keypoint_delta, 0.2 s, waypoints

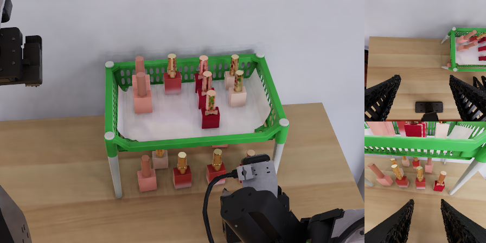R 100 671 488, -18 43 88, 98 -1 20, 52. L -252 442 514, -2 88 47, 100 -2 9, 94. Camera 742, 0 71 70, 100 0 0

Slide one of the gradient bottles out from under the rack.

R477529504504472514496483507
